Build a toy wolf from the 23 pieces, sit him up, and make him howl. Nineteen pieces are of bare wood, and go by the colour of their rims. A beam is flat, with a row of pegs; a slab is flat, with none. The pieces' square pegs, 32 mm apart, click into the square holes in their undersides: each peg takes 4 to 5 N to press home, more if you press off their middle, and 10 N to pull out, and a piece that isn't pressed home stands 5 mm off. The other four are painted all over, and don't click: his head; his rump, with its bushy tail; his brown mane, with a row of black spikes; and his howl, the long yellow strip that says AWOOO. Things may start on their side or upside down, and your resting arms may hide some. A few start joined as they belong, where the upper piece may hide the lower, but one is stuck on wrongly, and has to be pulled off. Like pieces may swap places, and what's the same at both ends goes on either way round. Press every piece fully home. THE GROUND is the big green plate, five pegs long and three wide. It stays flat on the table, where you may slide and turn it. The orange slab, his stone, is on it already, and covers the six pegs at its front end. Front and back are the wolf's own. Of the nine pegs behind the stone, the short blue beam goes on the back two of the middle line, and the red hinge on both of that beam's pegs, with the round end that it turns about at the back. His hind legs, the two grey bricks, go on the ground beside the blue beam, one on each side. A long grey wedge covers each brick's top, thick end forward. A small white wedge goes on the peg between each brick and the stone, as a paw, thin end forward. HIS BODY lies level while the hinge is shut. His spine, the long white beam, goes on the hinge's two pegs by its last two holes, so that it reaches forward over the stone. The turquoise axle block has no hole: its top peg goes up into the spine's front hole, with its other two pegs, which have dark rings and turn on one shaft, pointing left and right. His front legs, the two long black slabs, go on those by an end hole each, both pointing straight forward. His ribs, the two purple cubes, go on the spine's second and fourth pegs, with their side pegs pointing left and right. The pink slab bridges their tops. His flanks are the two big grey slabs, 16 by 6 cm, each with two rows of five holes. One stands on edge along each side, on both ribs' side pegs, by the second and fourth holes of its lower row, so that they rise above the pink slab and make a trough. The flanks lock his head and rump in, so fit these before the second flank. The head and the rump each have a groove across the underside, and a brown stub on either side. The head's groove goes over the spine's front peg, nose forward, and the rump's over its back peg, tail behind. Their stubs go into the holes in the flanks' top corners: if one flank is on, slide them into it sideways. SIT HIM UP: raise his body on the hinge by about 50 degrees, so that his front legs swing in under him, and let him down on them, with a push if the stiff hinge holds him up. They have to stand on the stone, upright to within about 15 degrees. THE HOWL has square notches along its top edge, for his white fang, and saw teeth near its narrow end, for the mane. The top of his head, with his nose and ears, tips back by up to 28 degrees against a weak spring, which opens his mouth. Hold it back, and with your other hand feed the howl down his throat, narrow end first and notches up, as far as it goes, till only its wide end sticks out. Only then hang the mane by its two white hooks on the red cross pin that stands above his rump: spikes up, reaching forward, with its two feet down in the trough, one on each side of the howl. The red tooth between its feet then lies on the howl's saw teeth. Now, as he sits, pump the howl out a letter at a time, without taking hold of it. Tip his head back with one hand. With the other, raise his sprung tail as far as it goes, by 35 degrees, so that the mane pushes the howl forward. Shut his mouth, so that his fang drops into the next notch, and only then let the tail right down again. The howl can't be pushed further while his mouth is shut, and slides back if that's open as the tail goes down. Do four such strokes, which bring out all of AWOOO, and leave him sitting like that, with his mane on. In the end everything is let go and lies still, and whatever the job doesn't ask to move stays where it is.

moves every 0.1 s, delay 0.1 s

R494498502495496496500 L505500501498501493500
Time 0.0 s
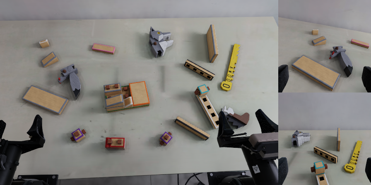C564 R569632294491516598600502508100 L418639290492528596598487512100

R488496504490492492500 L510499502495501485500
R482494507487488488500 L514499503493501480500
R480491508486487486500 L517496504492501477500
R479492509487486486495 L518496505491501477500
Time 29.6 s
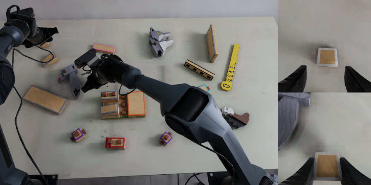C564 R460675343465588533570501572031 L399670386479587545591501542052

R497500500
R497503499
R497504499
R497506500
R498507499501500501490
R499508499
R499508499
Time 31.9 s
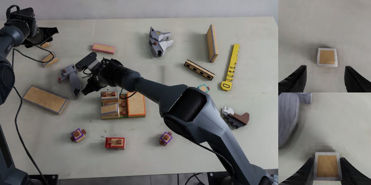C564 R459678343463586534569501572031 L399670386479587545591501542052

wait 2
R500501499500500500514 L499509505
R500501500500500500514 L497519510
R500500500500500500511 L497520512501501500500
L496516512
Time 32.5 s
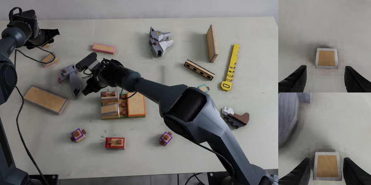C564 R460679343463586534569501572042 L399675387479587544591501541052

R505487495 L497508510
R510474490 L497503509
R514462486 L497501508
R520458494502501502500 L498499507
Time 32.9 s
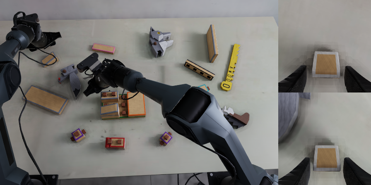C564 R462676341464587534569501572042 L398680388479587544591501541052

R527461502502503501500 L498497505
R531466508501505501500 L499496504
R536468513501506501500 L499495504501501500460
R540470514501507501500 L499495504501501500460
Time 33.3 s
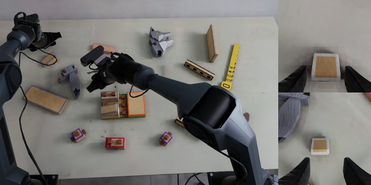C564 R468664340463585537571501570042 L398681389479587544591501540045

R539471512501507501500 L498496504501500500463
R540473510501506501500 L498496503501499500470
R540473509502506501500 L498496502501499500470
R540474508502506501500 L498496502501500501470
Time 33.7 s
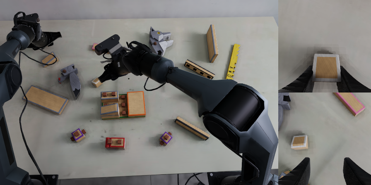C564 R480655344464584541576501565042 L398680390480587545592501540031

R540474507502507502500 L498496502
R541474506502507502500 L498496502
R540475506502506502500 L499496502
R540475505503506502500 L499496502
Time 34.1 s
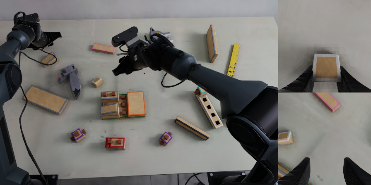C564 R493648346467583545581501559042 L398680390480587545592501540031

R541476503503507502500 L499496502
R540477501503507502500 L499496502
R541478499503507502500 L499496502
R542479498503507502500 L499497501
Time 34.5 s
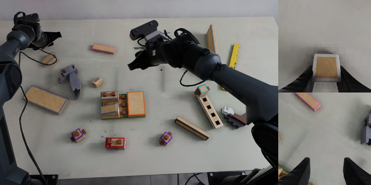C564 R506641346469581549585501552042 L398680390480587545592501540031

R541480497503507502500 L499497501
R541481495503507502500 L499497501
R541482493503508502500 L499497501
R541483492503508502500 L499497501
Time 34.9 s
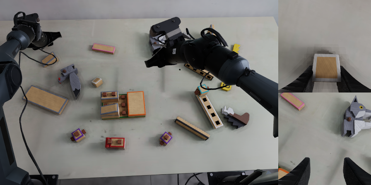C564 R519636345472580554589500545042 L398680390480587545592501540031

R541484490503508502500 L500497501
R541485488504508502500 L500497501
R540486487504508502500 L500497501
R540487485504508502500 L499497501
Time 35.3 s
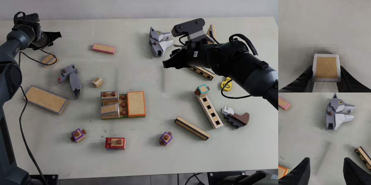C564 R532631341476577559593500537042 L398680390480587545592501540031

R539488483504508502500 L500497501
R536490484503507501500 L500497501
R525492489503505501500 L500497501
R521494490502505501500 L499497501
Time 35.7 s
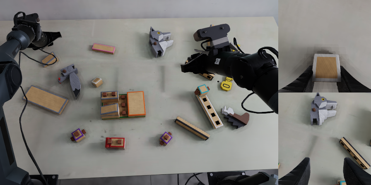C564 R545628336481575563596500529042 L398680390480587545592501540031

R519495489502505501500 L499497501
R518496489502504501500 L500497501
R516496491502504502500 L500497501
R513496493502504501500 L500498501
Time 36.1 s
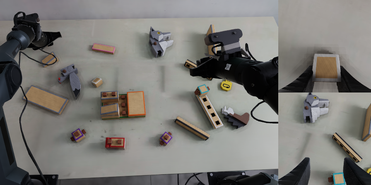C564 R550628332484574565597500524042 L398680390480587545592501540031

R511496494502503501500 L500497501
R510496495502503501500 L500497501
R510496496502503501500 L500498501
R510496496502503501500 L500498501
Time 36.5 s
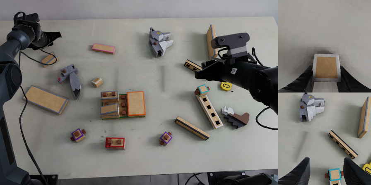C564 R553627330485573566598500522042 L398680390480587545592501540031

R509496496 L500498501
R507497497 L500497501
R504497499 L500497501
R502497500 L500498501
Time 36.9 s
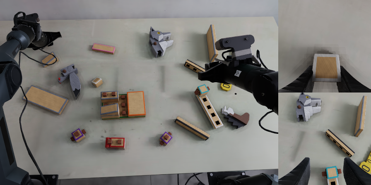C564 R555627329486573567598500520042 L398680390480587545592501540031

R502497500 L499498501
R502497500 L500498501
R502497500 L500498501
R502497500 L500498501
R502496500 L500498501
R502497500 L500498501
R501497500 L500498501
R501497500 L500498501
R501497500 L500498501
R501497500
R501497500
R501497500
R501497500
R501497500
R501498500
R501498500
R501498500
R501498500
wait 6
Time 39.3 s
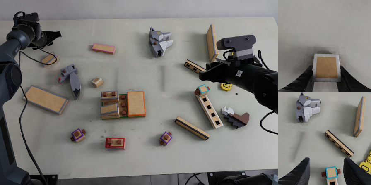C564 R556627329486572568598500519042 L398680390479587545592501540031

hold
L503478499
L506456499500501500490
L520459499499506500490
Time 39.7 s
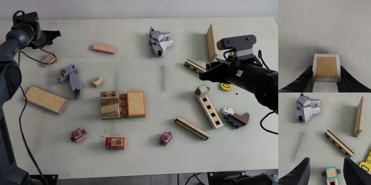C564 R556626329486572568598500520042 L397675390479586545591501540031

L534473498498511500490
L544491497497513499490
L549502495496514499490
L550505492495515499490
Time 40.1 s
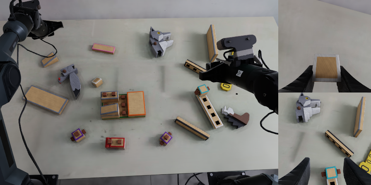C564 R556626329486572568598500520042 L406666392483586549595501531031

L547505491495514500490
L547505490495515500490
L547505489496515500490
L545505489496515500490
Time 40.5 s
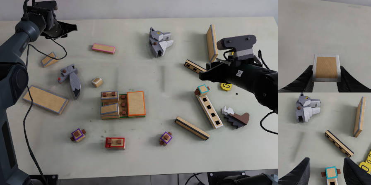C564 R556626329486572568598500520042 L421666391491587549599502515031

L546506488496514499490
L547505487496515499490
L545505486497514500490
L545505485497515500490
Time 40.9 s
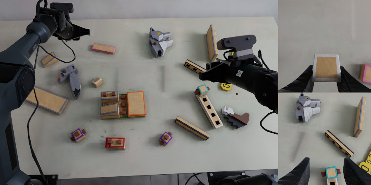C564 R556626329486572568598500520042 L435666388498588548600502499031

L546505484497515500490
L544505485497515500490
L545504483498515500490
L545504481498515499490
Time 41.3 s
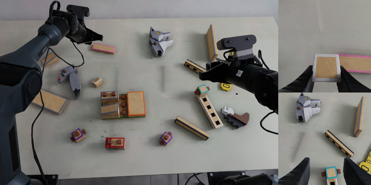C564 R556626329486572568598500520042 L449666384505589546598503483031

L543504480498515499490
L544504480498515499490
L544504480498515500490
L542504479499515500490
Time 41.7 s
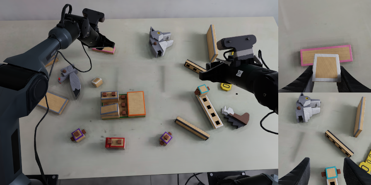C564 R556626329486572568598500520042 L462666379513590543594502467031

L542504477499515499490
L541504475498516499490
L540503475499515499490
L540503474499516499490
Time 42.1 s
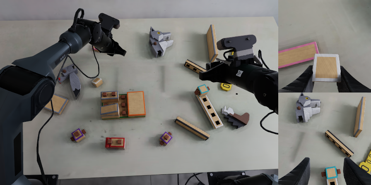C564 R556626329486572568598500520042 L475667372520590539587502451031

L540504472499516499490
L538504472499516499490
L538504470499516499490
L537504469499517499490
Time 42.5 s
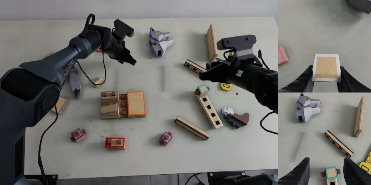C564 R556626329486572568598500520042 L487667364527590535577501437031

L534503470500516499490
L533503469500516499490
L533503467500517499490
L529504469500515499490
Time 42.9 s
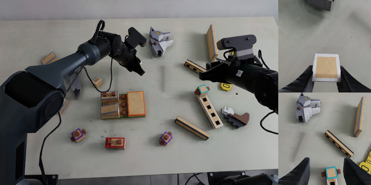C564 R556626329486572568598500520042 L498667355533590529564501424031

L527504467500516498490
L527504464500517498490
L522504470500515498490
L522504468500515498490
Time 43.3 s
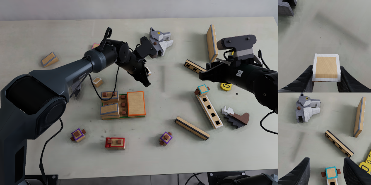C564 R556626329486572568598500520042 L507667345539589523549501413031

L520505469500515498490
L519506469501515498490
L514505478500510498490
L509510485500506498490
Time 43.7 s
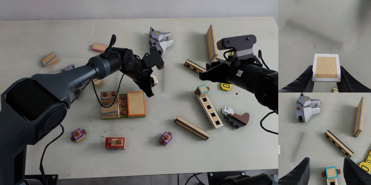C564 R556626329486572568598500520042 L513668337544588518534501406031

L506514490499503499490
L505517491499502499490
L504518492
L503519491498502500490
